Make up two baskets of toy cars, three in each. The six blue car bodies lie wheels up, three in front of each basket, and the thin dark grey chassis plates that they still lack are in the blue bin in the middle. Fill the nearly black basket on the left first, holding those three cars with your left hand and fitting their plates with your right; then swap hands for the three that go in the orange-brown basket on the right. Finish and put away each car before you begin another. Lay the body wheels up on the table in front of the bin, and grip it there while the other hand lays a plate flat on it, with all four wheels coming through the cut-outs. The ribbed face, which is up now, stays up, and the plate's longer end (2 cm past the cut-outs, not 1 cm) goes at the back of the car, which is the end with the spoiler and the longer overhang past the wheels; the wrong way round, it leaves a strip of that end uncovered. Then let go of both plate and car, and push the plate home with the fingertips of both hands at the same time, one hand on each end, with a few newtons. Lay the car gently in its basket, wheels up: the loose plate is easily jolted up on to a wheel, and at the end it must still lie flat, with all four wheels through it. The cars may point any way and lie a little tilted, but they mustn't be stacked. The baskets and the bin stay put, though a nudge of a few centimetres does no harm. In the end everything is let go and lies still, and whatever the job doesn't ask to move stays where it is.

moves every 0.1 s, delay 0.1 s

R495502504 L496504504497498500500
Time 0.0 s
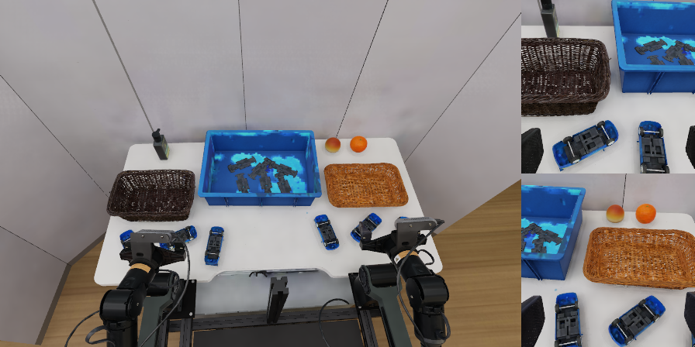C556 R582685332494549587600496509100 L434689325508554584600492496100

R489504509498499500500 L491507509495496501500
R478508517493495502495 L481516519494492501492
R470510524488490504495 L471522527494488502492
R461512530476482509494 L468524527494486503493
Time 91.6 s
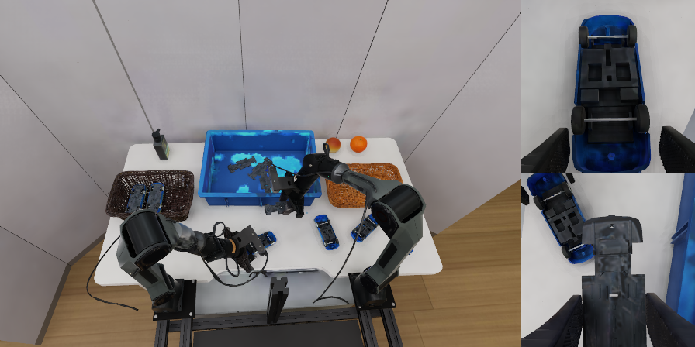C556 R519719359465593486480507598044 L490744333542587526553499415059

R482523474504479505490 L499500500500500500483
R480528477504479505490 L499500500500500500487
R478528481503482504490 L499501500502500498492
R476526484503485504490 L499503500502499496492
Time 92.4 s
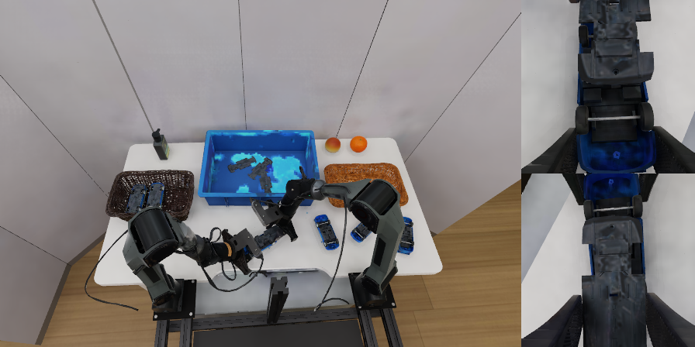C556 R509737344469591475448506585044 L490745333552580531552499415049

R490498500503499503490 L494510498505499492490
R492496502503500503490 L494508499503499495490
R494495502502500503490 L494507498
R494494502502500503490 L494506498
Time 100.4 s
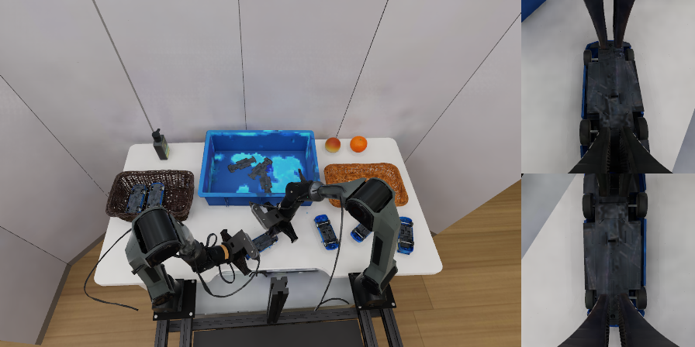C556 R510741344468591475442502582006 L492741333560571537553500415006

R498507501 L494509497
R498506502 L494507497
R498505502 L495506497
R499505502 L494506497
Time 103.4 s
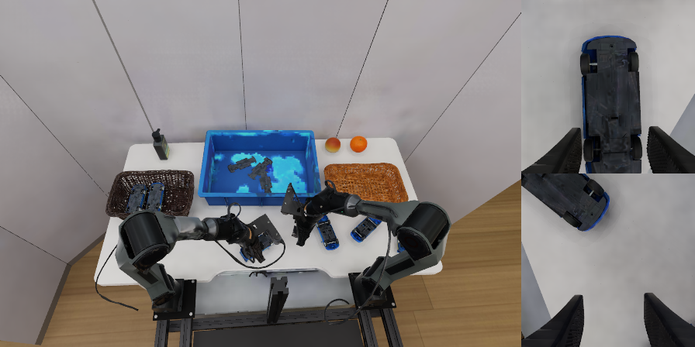C556 R532728345476597505534503594045 L496736336522597513555499416049

R559503503497555495515 L515491508487499522516
R558506502496554495511 L513491507488499520510
R551506502496547496511 L511491506491499514508
R543505501496540497507 L509491505494499508500
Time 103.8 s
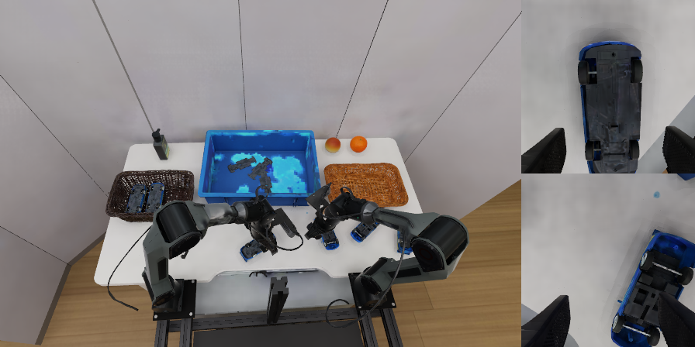C556 R551731347490599512582502557064 L500736338495600497555500417068

R531502501498528498505 L507491504498500503500
R522500500499519499500 L508491503
R512498500500510500500 L509492503501500497500
R506496500501505500500 L509492503501500496500
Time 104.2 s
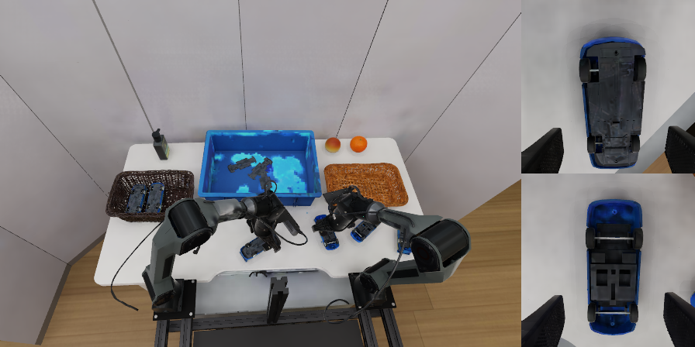C556 R560733347496599510596501528070 L500736339487599492556500417071

R503495501 L509492503501500496500
R502495501 L507493502501500497500
R502495501 L505495501
R502495501 L503496500
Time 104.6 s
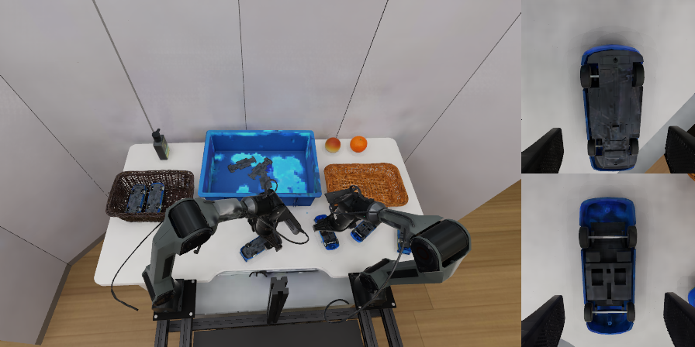C556 R561733348496599510596501526071 L501735339489599493556500417071

R502496500 L502497500
R501497500 L502497500
L501498500
hold
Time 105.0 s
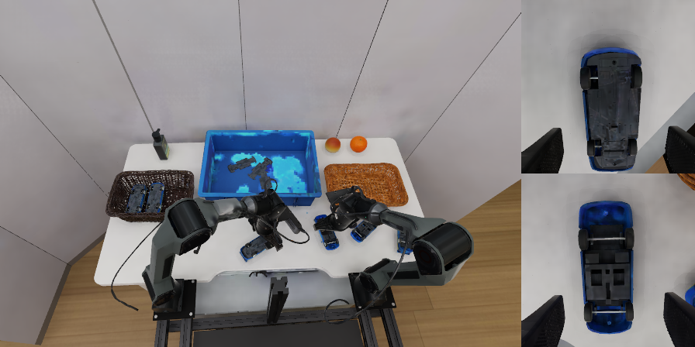C556 R561732348496599512597501526071 L501735339490599493556500417071

hold
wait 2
L497502499502500497500
L495504497504500494500
L493516497506500491500
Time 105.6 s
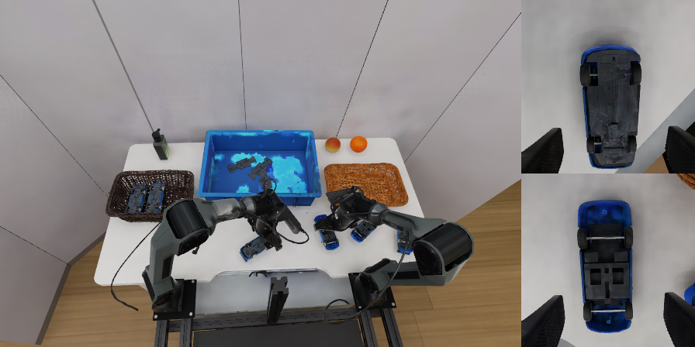C556 R561732348496599511597501525071 L501734339490599493556500417071

L494527498507500488500
L497531500505500491500
L501529501503500495500
L503521502502500497500
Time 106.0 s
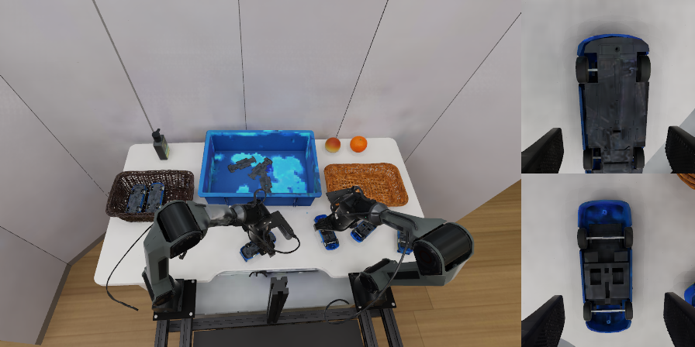C556 R561732348496599511597501525071 L498741338500600499556500417071

L501518501
L499513500500500500482
L498510499500500501482
L498508499500500501491
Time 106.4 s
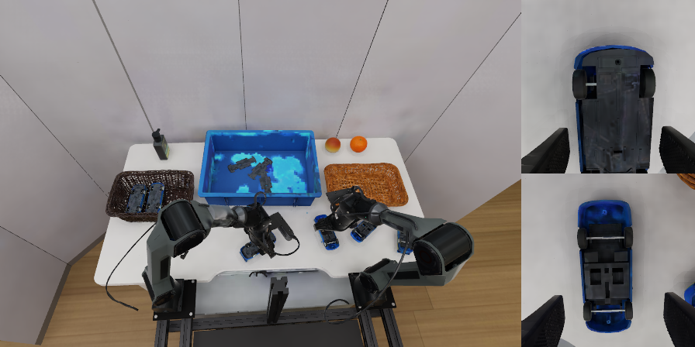C556 R561732348496599511597501525071 L499744338502600501556499417058

L498507499
L498507500
L498507500
L498506500500500501486
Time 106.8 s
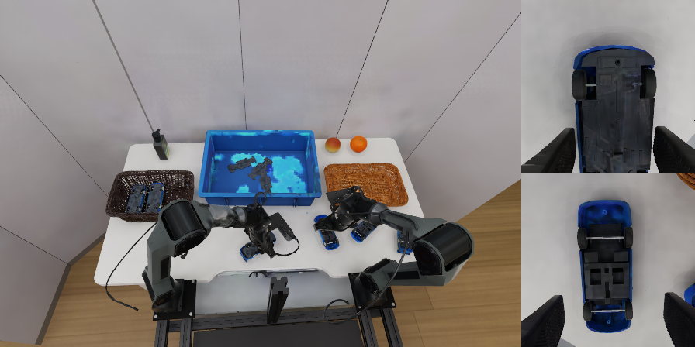C556 R561732348496599511597501525071 L499745338502600501556499417054

L499504500500500500486
L499502500500500500492
L499502500500500500492
L499502499500500501492
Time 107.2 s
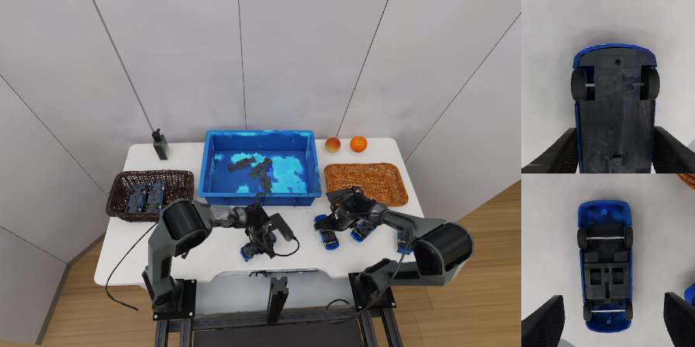C556 R561732348496599511597501525071 L499746338502600501556499417049

L498502499
L498502499
L498502499
L498502499
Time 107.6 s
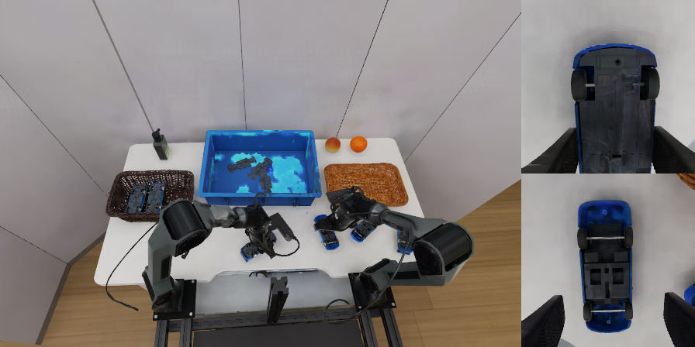C556 R561732348496599512597501525071 L499746338502600501557499418049

L498501500
L498501500
L498501499
L499501499
hold
L497493500
L496485501
L484467507500496500490
L474448514500492499490
L462437525501485497490
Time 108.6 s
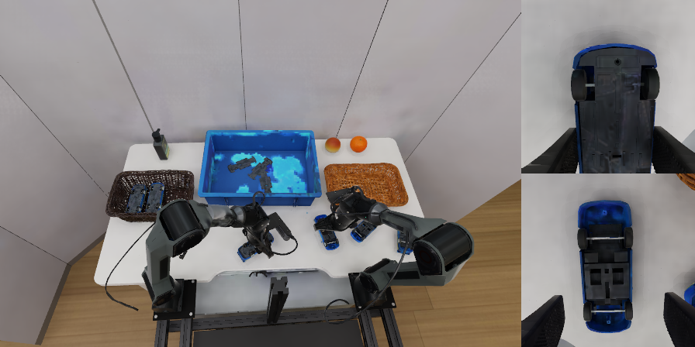C556 R561732348496599512597501525071 L495742338500600499559500419049

L453435531502480497490
L445440535502475497490
L442444537502472498490
L441449541504469496490
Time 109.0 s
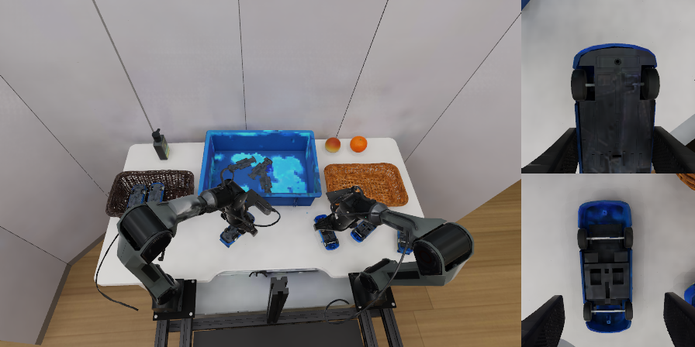C556 R561732348496599512597501525071 L478725348501600500577499436049

L441452545507467494490
L441457551510468494490
L441461554512469494490
L441467557512473495490
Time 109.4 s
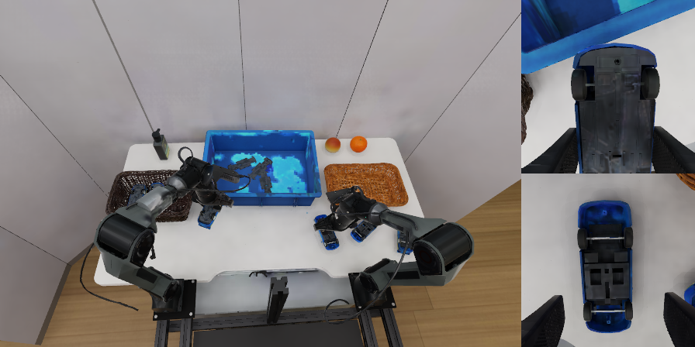C556 R561732348496599512597501525071 L457713362503600505595499470049

L440471558511476497490
L440479551509483499490
L441486542506488500490
L445494529503494501490
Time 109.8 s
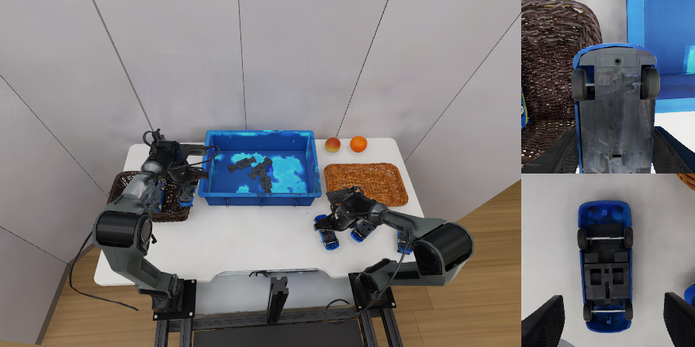C556 R561732348496599512597501525071 L436708378502599514600498498049

L450499519501497501490
L465512511496500501490
L478522507493501500490
L490530504494502499490
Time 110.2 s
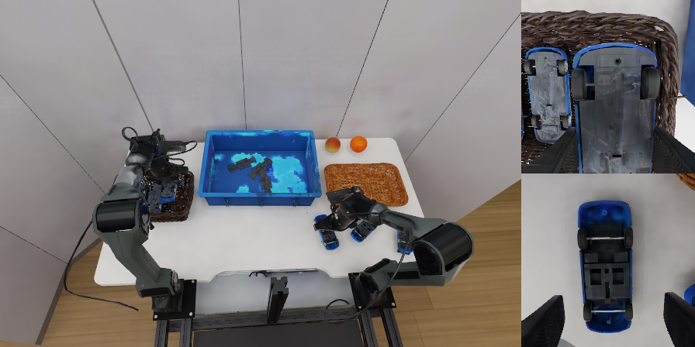C556 R561732348496599512597501525071 L420714382500600509600499504049

L496533503497502499490
L499532503
L500532505504501500490
L500527507505501500490
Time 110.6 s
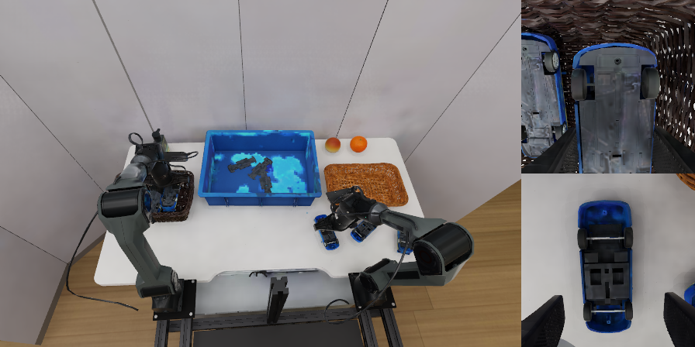C556 R561732348496599512597501525071 L419728380501600500600499502049

L499523508505500500490
L499516509505500500490
L500512508505501500490
L499506507504501500490
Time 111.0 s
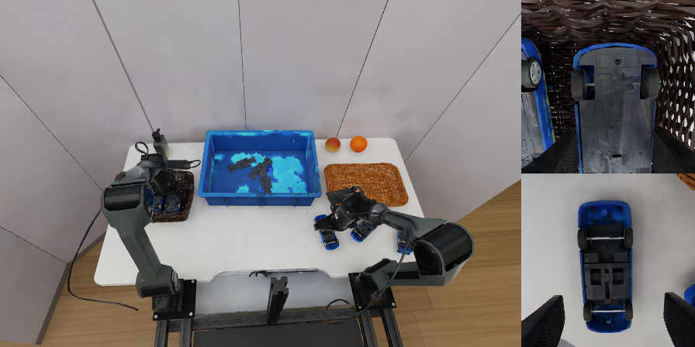C556 R561732348496599512597501525071 L419738380501600501600499502049

L499502506503501499490
L500497506503500499490
L500495506503500499490
L500495506
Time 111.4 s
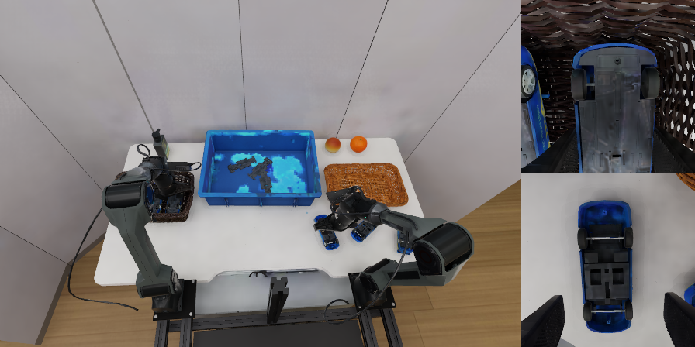C556 R561732348496599512597501525071 L419740380501600502600499502049

L500495506
L500495506
L500495506
L500495505
L500495505
L500496505
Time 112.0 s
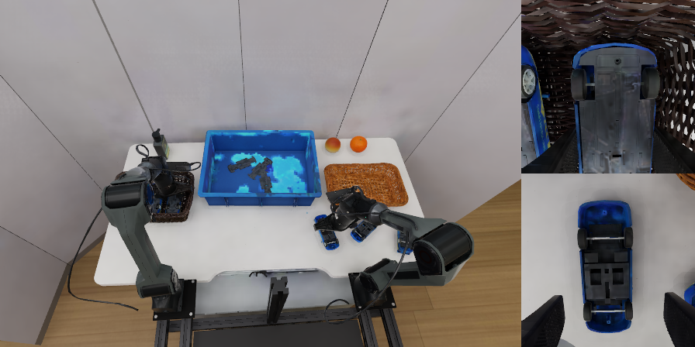C556 R561732348496599512597501525071 L419740380502600502600498502049

L500496505
L500496504
L500497503
L500497502
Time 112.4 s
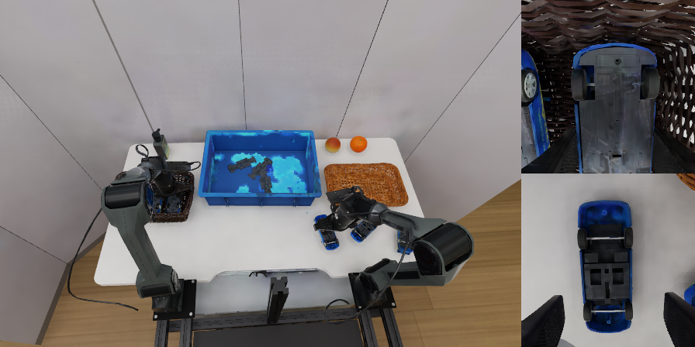C556 R561732348496599512597501525071 L419740381502600503600498502049

L500497501
L500497501
L500498501
hold
hold
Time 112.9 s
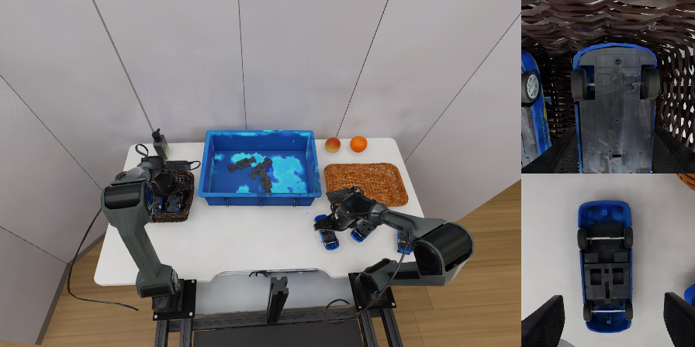C556 R561732348496599512597501525071 L418740382502600504600498502049

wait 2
L500501499
L500503499
L500503499500500500514
L500502499
L500502499500500500496
L500503499500500500491
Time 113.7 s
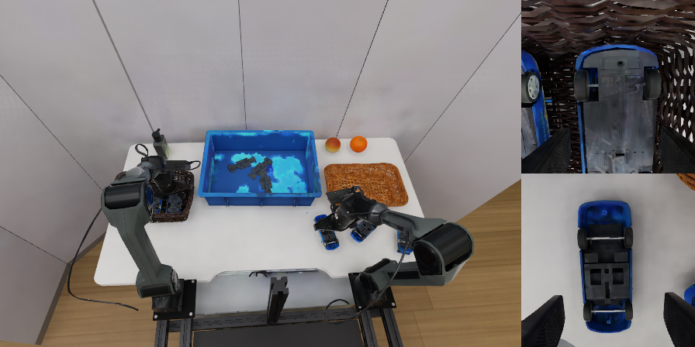C556 R561732348496599512597501525071 L418740382502600504600498502058

L500503499
L500502499
L500503498
L500503498
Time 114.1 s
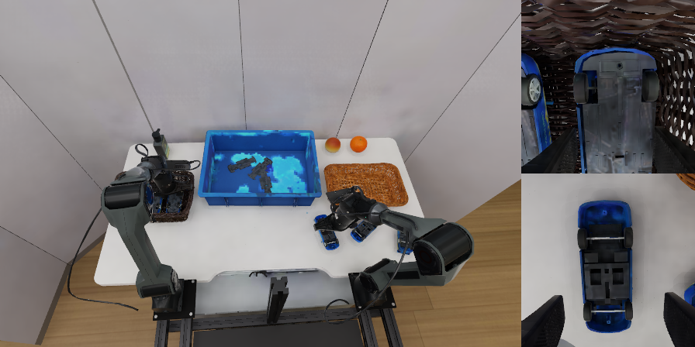C556 R561732348496599512597501525071 L418740382501600505600498502051

L500502498499500500508
L500502498499500500508
L500501498
L500501498
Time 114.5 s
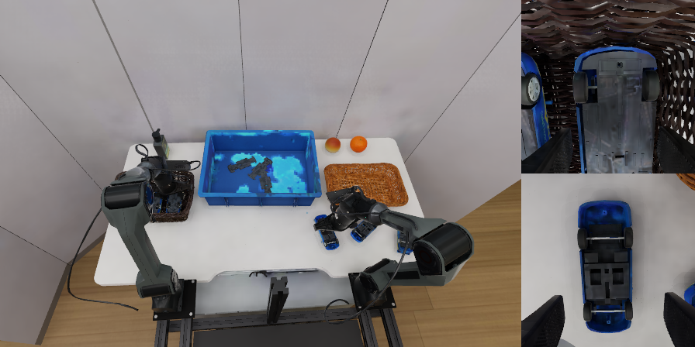C556 R561732348496599512597501525071 L418740382502600505600498502059

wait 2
L500492500
L500482501
L504460509501504500500
L507440516503507500500
L519433528505514500500
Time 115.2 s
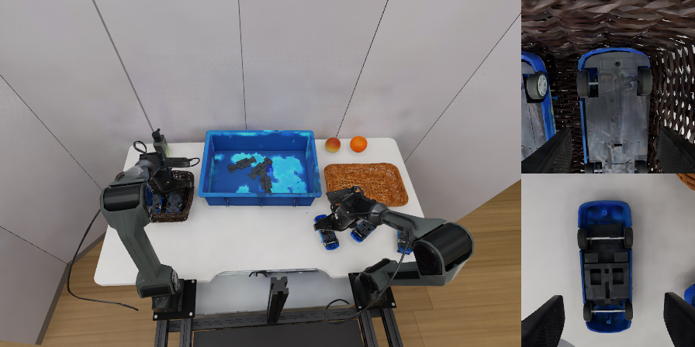C556 R561732348496599512597501525071 L418734383502600505600498501059

L533436535507521500500
L550451538508527499500
L562465537509530497500
L570484535509533496500
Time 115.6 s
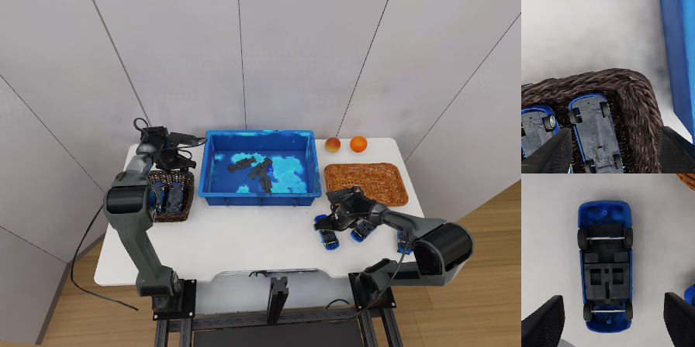C556 R561732348496599512597501525071 L429714396504599514597499477059

L574496534509534495500
L573510534509537493500
L571518537511539491500
L563531538511539490500
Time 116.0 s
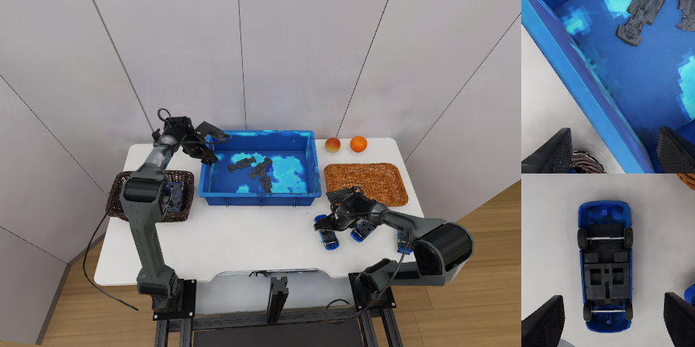C556 R561732348496599512597501525071 L451714408517597519581497441059

L556541537510537490500
L542543531508529492500
L531541525506521493500
L520528518504512495500
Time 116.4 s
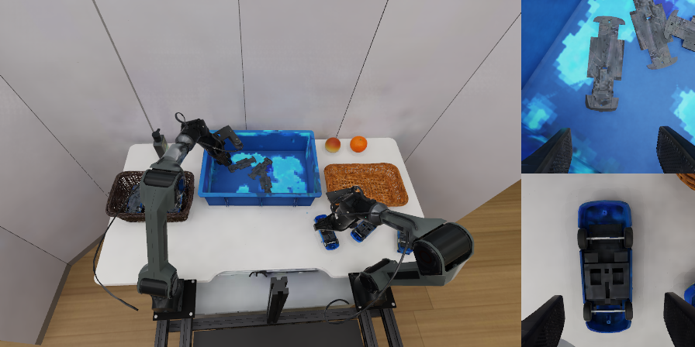C556 R561732348496599512597501525071 L467729420534592517552496415059

L514518513503507497500
L508506508502503498500
L506500506502502499500
L505497504
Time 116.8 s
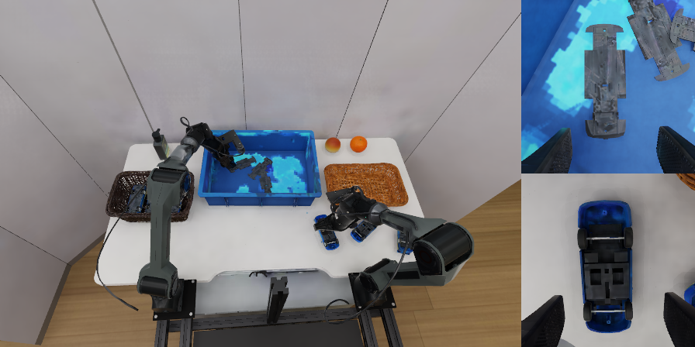C556 R561732348496599512597501525071 L470736423538591515545496411059

L504497503
L504497502
L504498502
L504498501
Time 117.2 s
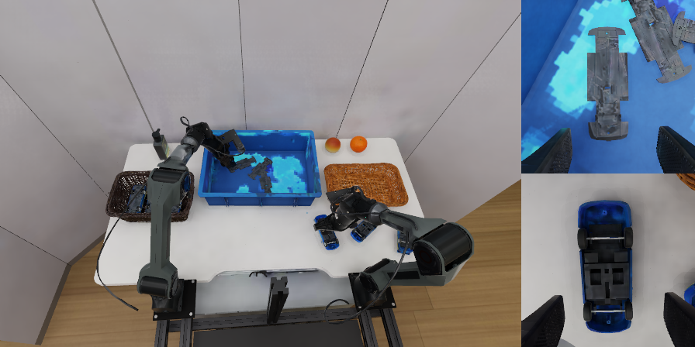C556 R561732348496599512597501525071 L470736424538591516545497411059

L503499500
hold
hold
hold
